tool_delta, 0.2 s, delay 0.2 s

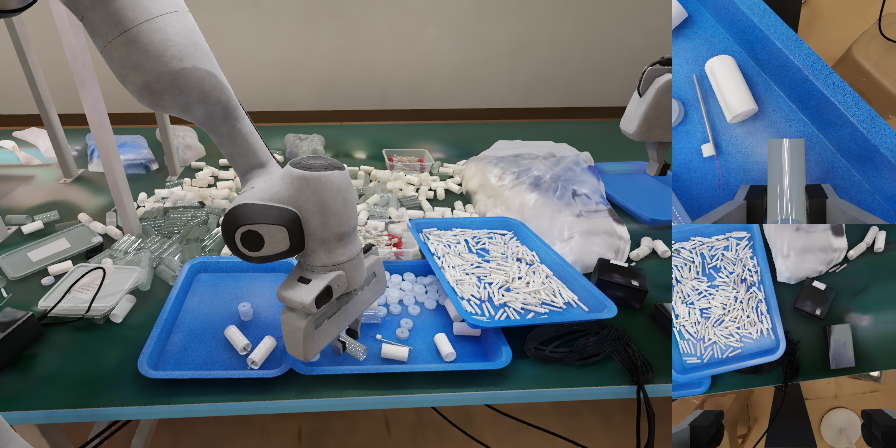R 445 196 457, 0 100 -3, 100 0 -8, 78. L 15 474 437, 14 98 -13, -64 -1 -77, 21. Camera 498, 0 52 86, 100 0 0

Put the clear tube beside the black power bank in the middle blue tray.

L508495501501500500498
